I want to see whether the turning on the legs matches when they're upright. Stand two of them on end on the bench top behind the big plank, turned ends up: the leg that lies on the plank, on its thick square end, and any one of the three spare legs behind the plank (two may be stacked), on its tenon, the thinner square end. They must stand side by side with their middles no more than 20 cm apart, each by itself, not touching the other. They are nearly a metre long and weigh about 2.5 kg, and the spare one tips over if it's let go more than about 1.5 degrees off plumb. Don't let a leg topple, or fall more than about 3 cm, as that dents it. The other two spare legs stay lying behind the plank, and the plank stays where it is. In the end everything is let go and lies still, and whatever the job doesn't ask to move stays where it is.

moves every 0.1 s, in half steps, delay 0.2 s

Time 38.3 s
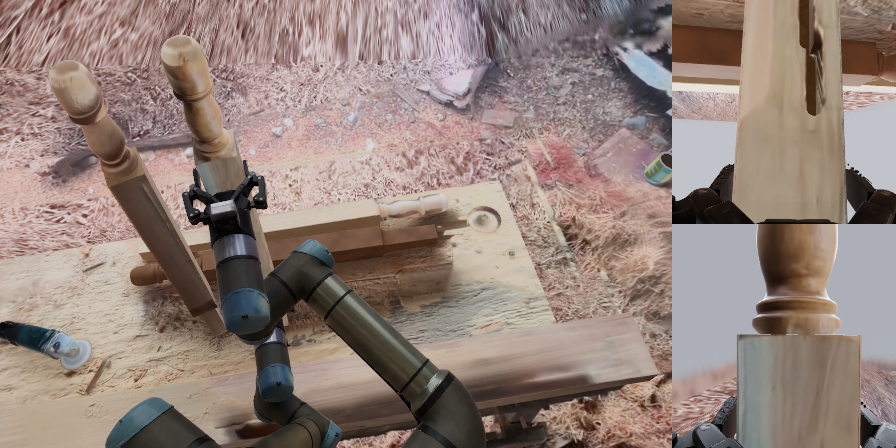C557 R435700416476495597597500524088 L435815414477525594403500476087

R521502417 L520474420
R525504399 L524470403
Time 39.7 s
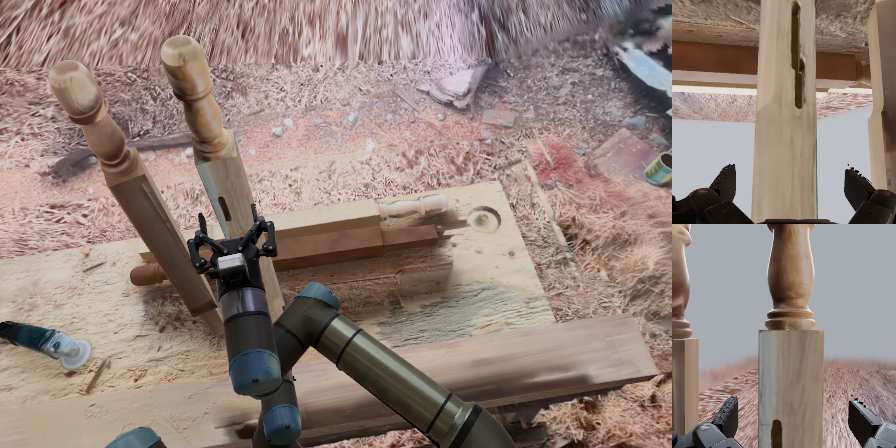C557 R441701392476495597597500524088 L441809391477525594403500476087

hold
hold
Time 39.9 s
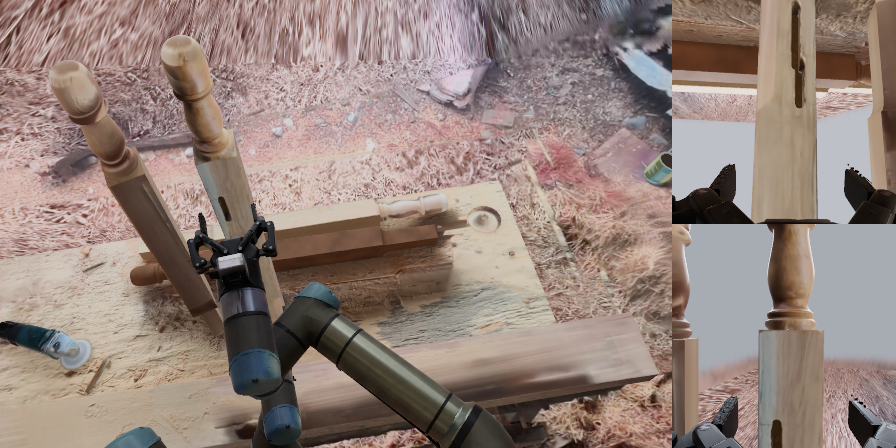C557 R441701392476495597597500524088 L441809391477525594403500476087

hold
hold
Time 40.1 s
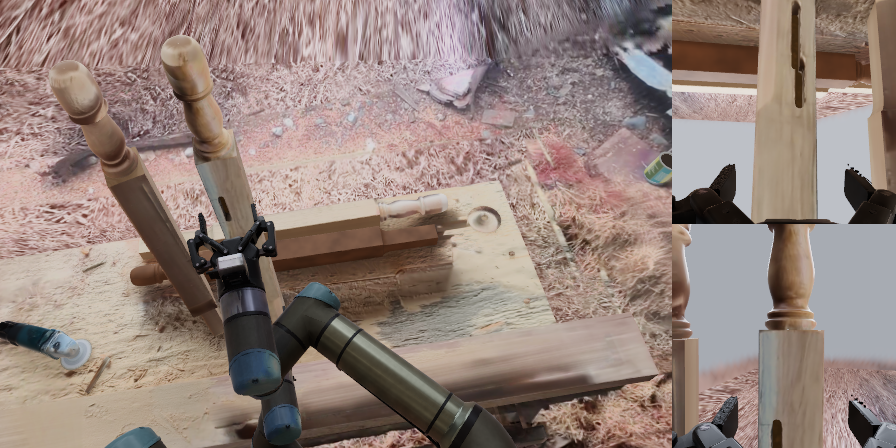C557 R440701392476495597597500524088 L441809391477525594403500476087

hold
hold
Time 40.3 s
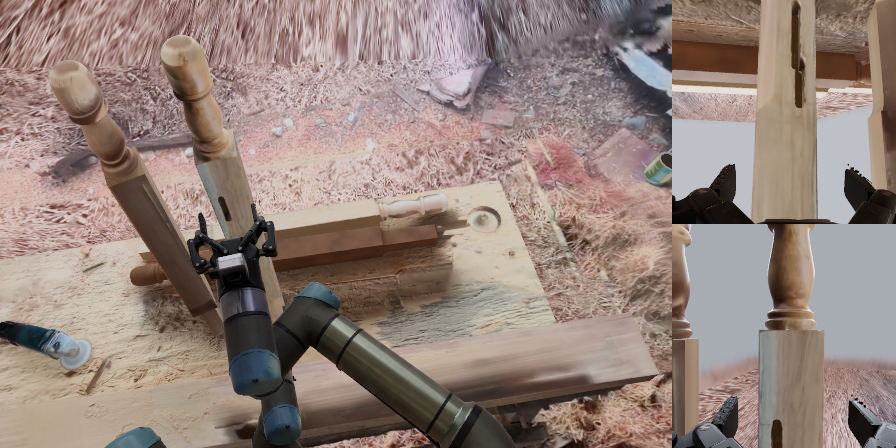C557 R440701392476495597597500524088 L441809391477525594403500476087

done
